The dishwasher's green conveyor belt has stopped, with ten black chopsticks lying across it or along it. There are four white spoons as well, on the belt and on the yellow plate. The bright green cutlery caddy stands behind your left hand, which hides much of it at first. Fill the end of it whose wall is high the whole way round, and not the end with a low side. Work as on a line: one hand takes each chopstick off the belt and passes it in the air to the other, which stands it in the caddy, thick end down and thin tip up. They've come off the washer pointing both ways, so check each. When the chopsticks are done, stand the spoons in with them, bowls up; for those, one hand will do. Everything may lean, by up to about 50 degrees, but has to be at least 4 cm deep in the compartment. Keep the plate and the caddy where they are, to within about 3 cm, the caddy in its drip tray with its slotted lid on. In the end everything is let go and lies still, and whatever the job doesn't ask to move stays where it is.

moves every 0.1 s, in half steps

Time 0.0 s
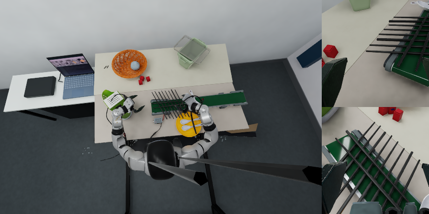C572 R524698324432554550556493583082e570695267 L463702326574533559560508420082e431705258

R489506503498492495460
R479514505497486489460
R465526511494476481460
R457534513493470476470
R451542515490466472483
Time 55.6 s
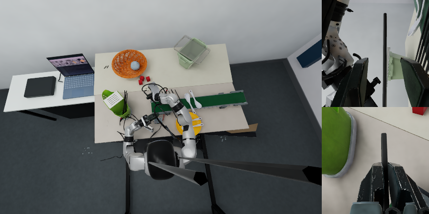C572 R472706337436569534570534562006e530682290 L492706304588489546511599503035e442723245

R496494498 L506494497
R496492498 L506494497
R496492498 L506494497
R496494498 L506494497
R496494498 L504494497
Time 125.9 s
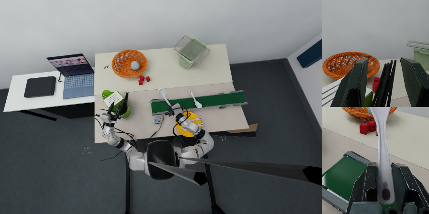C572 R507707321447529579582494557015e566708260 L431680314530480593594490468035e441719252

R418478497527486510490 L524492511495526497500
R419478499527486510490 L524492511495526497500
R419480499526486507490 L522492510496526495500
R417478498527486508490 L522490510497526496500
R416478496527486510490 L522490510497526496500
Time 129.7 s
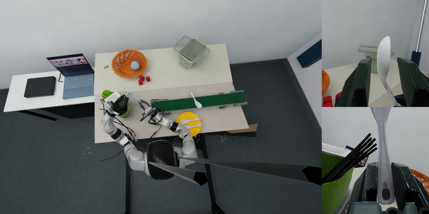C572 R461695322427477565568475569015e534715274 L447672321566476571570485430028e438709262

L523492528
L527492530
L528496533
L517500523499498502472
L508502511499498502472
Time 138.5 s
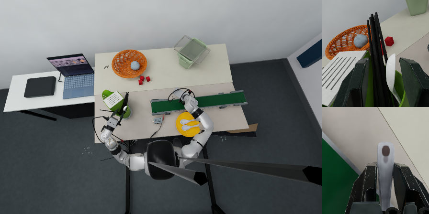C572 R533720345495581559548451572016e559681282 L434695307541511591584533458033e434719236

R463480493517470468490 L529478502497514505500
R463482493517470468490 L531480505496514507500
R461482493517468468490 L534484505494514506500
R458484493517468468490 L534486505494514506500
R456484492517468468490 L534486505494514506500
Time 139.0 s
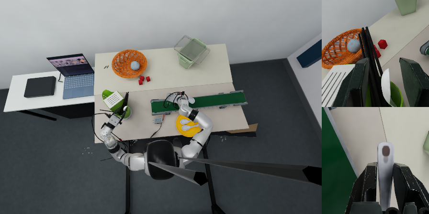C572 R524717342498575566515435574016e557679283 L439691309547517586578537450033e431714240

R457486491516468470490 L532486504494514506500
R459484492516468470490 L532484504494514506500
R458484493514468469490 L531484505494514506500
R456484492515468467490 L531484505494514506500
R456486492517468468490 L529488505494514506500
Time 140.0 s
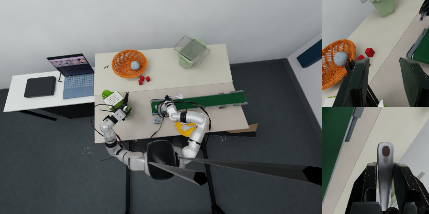C572 R505713336493562578447431550016e547670287 L450683311559529575562543435033e425704248

R456486492514466469490 L528488504493512505500
R456486492516468470490 L527488505493514505500
R455486491516468470490 L527488505493514505500
R455486491516468470490 L527488505493512505500
R456486492514468469490 L527488505494512506500
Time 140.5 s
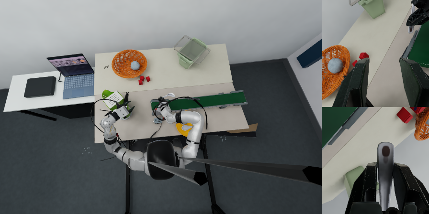C572 R495711333486557581422443526016e540665288 L455680313563535569553544428033e425697253

R456488492514468469490 L527486505494512506500
R458486493516468470490 L527486505493512505500
R458486493516468470490 L527486505493512505500
R457484495516468470490 L526488507493512505500e498462512
R455486494516468470490 L524488506492512507500e499462511
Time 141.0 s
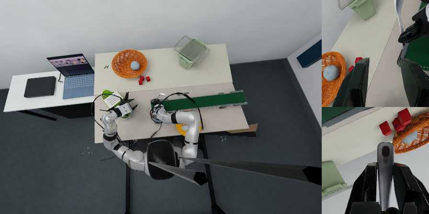C572 R486709330477553582407463498016e533660287 L460676314566543562544544422033e425690257

R457486495516470470490 L527486505494514506500
R457486495514470469490 L528486506494514506500
R461484497515472472490 L525486504494512506500
R467486498513476475490 L522488505495510504500
R472488501510480481490 L518490505496508503500
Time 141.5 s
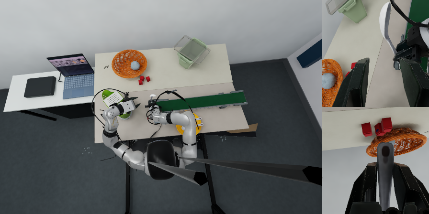C572 R478708328470551580405485474016e526656285 L465673315569549554535544417033e426683261

R482490504508488489490 L512494504e502482501
R484490505507490492490 L510492503499504502500e498480499
R483488502507490492490 L513490500
R480486503507490490490 L517488502500506500500
R482488504509490491490 L514488503500506500500
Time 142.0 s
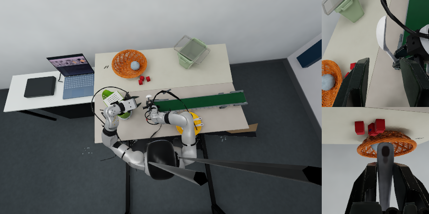C572 R474707327467552579407495465016e523655283 L467673316568551552532543416033e426680261

R482488504509488491490 L514488503498508499500
R485488506508490493490 L512488502
R490488506506496497490 L508490502e501486498
R495490509 L506492501e497490496
R498490508 L508492498
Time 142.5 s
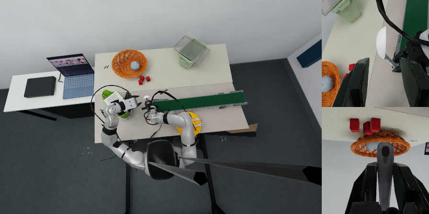C572 R472707326465551578409500460016e522654283 L467672316568553550530542414033e427678261

R498490508 L508492498
R498490508 L507490499
R496490507 L504490500
R497494505 L503492499
R497496501 L503496499
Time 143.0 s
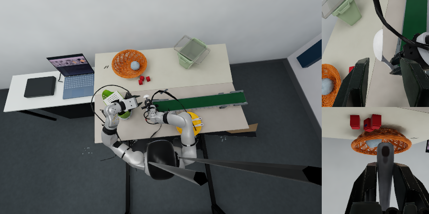C572 R472706327466550580408500460016e522654283 L468672316570552550529543414033e427678262

hold
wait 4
L508504511502502496500
L515510522504506493500
L523516528504508493495
L524518531504506493495
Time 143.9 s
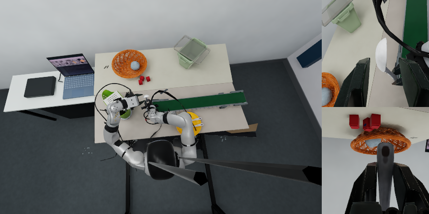C572 R472705327465550579408500460016e522654283 L472673319575547547528543414030e429680265

L525522529
L525524525
L526524523
L526524523
L514518517500496504471
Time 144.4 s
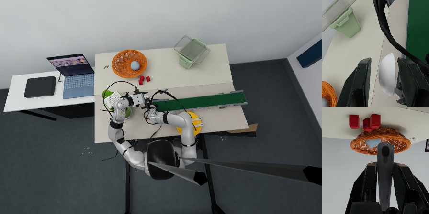C572 R472705327465550579408500460016e522654283 L478676324576545547527543414029e432683268

L502510508500496504471
L498504504501498503486
L496502503501498503488
L496502503501498503488
L496502503501498503488
R502500501499500502515 L496502503
R501502498500500500515 L496502503
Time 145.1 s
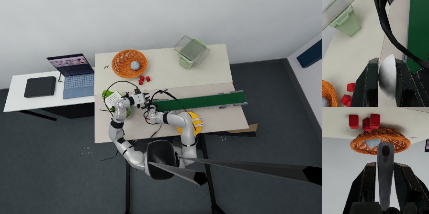C572 R472705327465550579408500460023e522654283 L479677325575546548528543414013e433683269

R508506486498500499512
R513508475 L497498496
R530514466494506503500 L492496493498498499490
R540514465490514506500 L489494492498496499490
R552518471484522509500 L482488488497494496490
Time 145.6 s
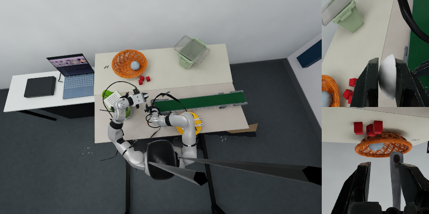C572 R476707321467552579407496464030e525653283 L476677325572547550530543415013e432682268

R561524476475528512500 L476486485497494496490
R569526482470534513500 L470484484497492496490
R568528480468536512500 L471484482496492495490
R566528479468534512500 L469482481496492495490
R566528479468534512500 L469482481496492495490
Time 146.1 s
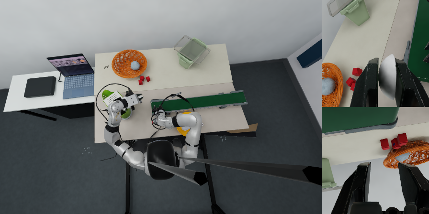C572 R491710318481564575402482490030e535654283 L469674322568547556538542417013e428680264

R564528478468534512500 L469484481496490495490
R562528477468534512500 L469484481496490495490
R562528477470532513500 L469484481496492495490
R563528475469532515500 L468484483496492495490
R563528475467532514500 L468484483496492495490
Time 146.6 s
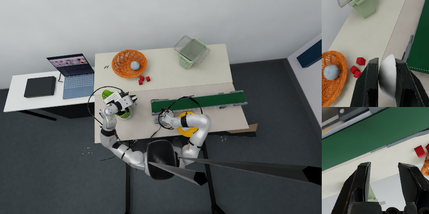C572 R504714315491575565406473519030e546655282 L462670319564548560545540420013e426678260

R559526475467532514500 L467484482497490496490
R557528474467530514500 L467484482497490496490
R558528472467530514500 L468484483496490495490
R558528472467530514500 L468486483495490497490
R557526474468530512500 L467486482496490495490
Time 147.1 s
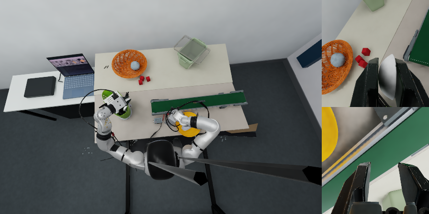C572 R519718312498588548419470551030e559658276 L453666316558548566554538425013e423675255

R557526474467530514500 L464492483496490495490
R557526474467530514500 L464496483496488495490e491486470
R558528472467530514500 L466500484493488496490e490488467
R557526474467530514500 L466504484493488496490
R559526475466532516500 L466506486494490494490
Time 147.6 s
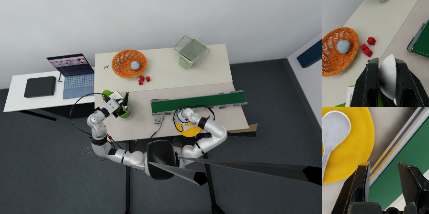C572 R533721308498595530439475575030e567661269 L444665312551549570562535430013e421673249

R557526474466532516500 L465504485496490495490
R557524474466532516500 L466500484497490496490
R556522476466532516500 L466500484497490496490
R551520477471530516500 L467500485496490495490
R543518480475526514500 L474500486496492495490
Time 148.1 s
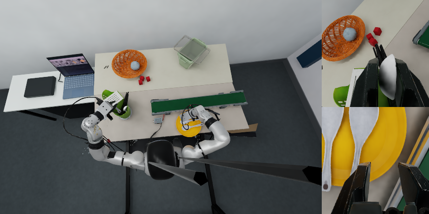C572 R546725305493599511462487592030e571664264 L436665309545550574569533436013e421672244

R533514481477520513500 L477502488497492496490
R518510487485512510500 L486504492
R514508487488510509500 L491500495499498497490
R514510487489510508500 L491500495499498497490
R514510487487512507500 L488502493e500490487
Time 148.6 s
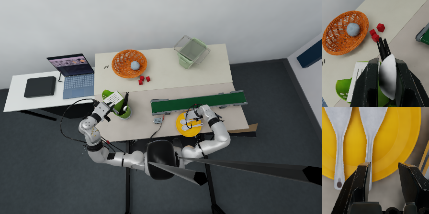C572 R552727304489599503472494596030e571665264 L432665308542550576573532439013e420672241

R513508489489510508500 L489504494496498498490
R511508488489510508500 L491504495497498496490
R511508488489510508500 L492506498
R511508488489510508500 L490506497496498498490
R505506491492506507500 L495502497
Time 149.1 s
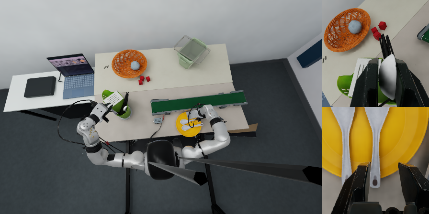C572 R556727303487599499479498598030e572665264 L430665307541550576574531440013e420670239

R499506493494504506500 L496504498
R495504493495502504500 L498504499
R495504493 L498506499
R495504493 L498506499
R495504493 L500506500
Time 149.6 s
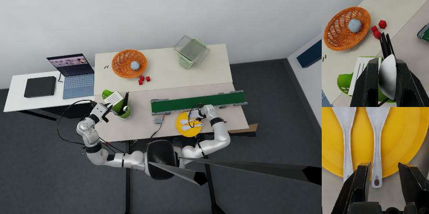C572 R556728303486599498480499598030e572666264 L430665307540551576574531440013e420670239

R496504495
R496502498
hold
hold
hold
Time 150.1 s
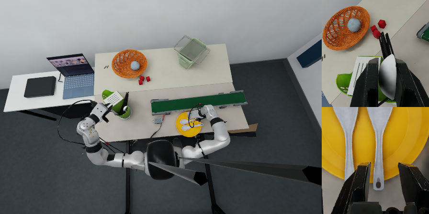C572 R555728302485599497480500598030e572666264 L430665307541551576574530440013e420671239

R496520495502498496500 L507506517506492494490
R492542493501498494500 L513512534511486488490
R491558491502496492500 L521526541515484485490
R494564490503498490500 L525530543519486485490
R498550495502498492500 L523542528516494491490
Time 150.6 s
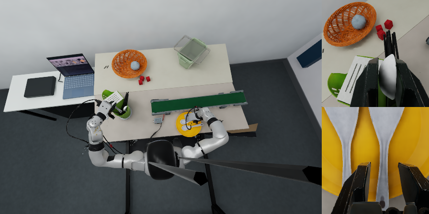C572 R553738300487599496479501598030e571668266 L431676314535546581583525450013e420675238

R501536498 L522540514516500495490
R504522500 L518524505516502500490
R509512500501500498470 L515518506517502502490
R506504501501500498470 L511532506514502503490
R504502500501500498485 L503540506509500505490
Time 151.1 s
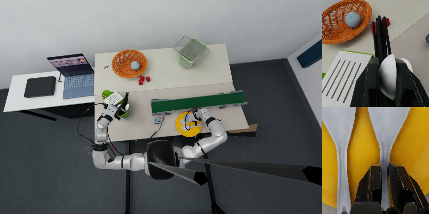C572 R553741300488599496479501598009e570669268 L434689315537542583584524451013e419683235

R504502500501500498492 L502538505508500507490
R505502498501500498492 L502542505506500506490
R504502500501500498492 L502546505504500505490
R503502499 L502540505504500505490
R498478499502500501492 L501522503504500505522
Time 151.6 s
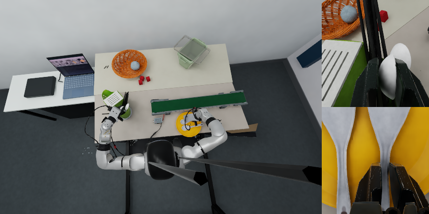C572 R553741300488599497479500598009e570669268 L435700316537541584584525451015e419690233

R491454500 L499506502504498505522
R466442504502500513492 L496494491503500504516
R441444509503500520492 L493488480
R429446509502504526492 L490482472
R421448512504504530492 L489472467506502501500
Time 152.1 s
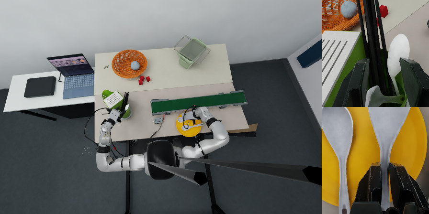C572 R545731302479598500480496598009e571666265 L433701312536542583584525451033e419691230

R418452513504504530492 L487470461506500501500
R416454512506504531492 L484468457508500502500
R435464510505502525492 L489472469508500502500
R433462511505502525492 L497468480510498499500
R426458515504502527492 L507468488510496494500
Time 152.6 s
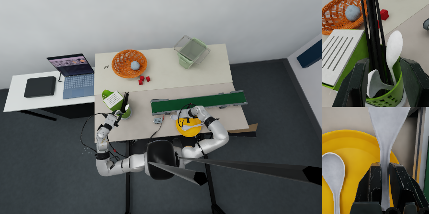C572 R531724304462592503484490598009e570665266 L431696305536537586585526454033e420694224

R415452513504502530492 L511470488509496491500
R435462510505502525492 L509478491507496492500
R433460510505502525492 L512478495507496490500
R427456513505502528492 L515476497509494487500
R415450513506502531492 L519472499510494485500
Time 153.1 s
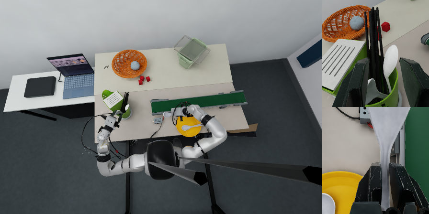C572 R517717306446584506489485598009e568665270 L433691304535528589588521459033e421696223

R435458510507502524492 L517480498508496489500
R435458510505502525492 L517480498508496489500
R428454511505504528492 L519478499509496487500
R415448513506504531492 L521472500510494485500
R438458510505504525492 L516482500507496490500
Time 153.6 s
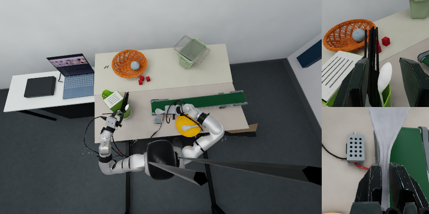C572 R504711309434574511494480598009e565665273 L437686304534519592592516463033e422699224

R436456509505502525492 L517482498507496490500
R431452510505502528492 L517480498508494489500
R419446511505502532492 L522474498510494485500
R439454512505504525492 L516482500507496488500
R439454512506504526492 L516484500507496488500
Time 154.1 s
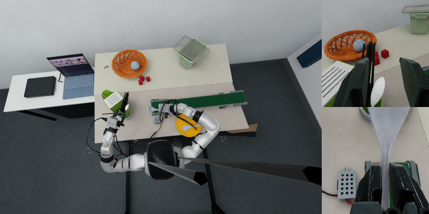C572 R489704311422561515500477597009e560667279 L440680304531508595594509469033e423702226

R432450513507504529492 L516482500507496488500
R421444512507502533492 L522478498509496484500
R441450512505502528492 L519486499506496489500
R441448513505504528492 L519486499507496488500
R435444515506504531492 L520484502507496488500
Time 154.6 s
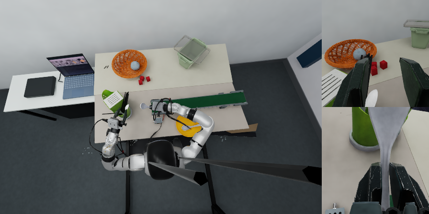C572 R476698313414547518506474596009e554669283 L443675304527498596596503473033e423703229

R426440515505504532492 L522478501509496484500
R444446515506504526492 L518484501507498488500
R452450513506504523492 L516488500506498489500
R458454511504504522492 L513490500505498491500
R458456507504502522492 L513490500505498491500
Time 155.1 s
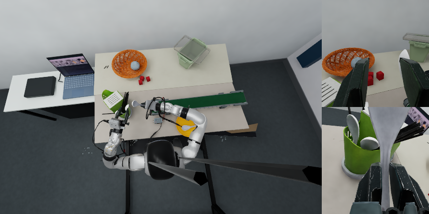C572 R465693315409534521512473596009e547672287 L446670304523491597597497476033e423704231

R467458507503502520492 L512494502504498493500
R472462505505502516492 L511496501503500495500
R477464506504502514492 L509498500501500494500
R479468505504500514492 L506498501
R482468504502500513492 L508498502502500496500
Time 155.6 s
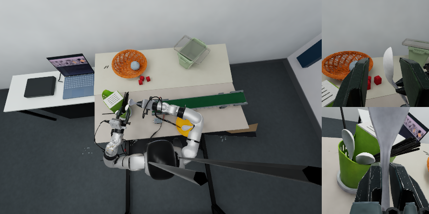C572 R459690316407527523515473595009e543674289 L448668304522487597597493477033e423704232

R483468502504500514492 L506498501
R483468502503500511492 L506498501502500496500
R486470501503500511492 L504500502
R491472500502500508492 L506502501
R494474499502498508492 L504504502
